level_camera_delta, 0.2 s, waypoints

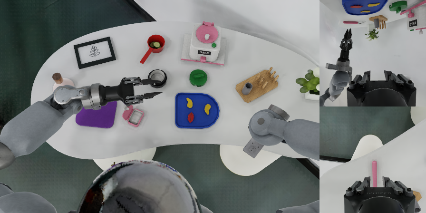R 353 1087 363, 21 93 29, -78 -1 62, 30. L -5 937 461, 99 -8 12, -13 -12 98, 36. Camera 1143, 0 92 39, 100 0 0

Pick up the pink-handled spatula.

R501505496501497497501 L504506494506503507501
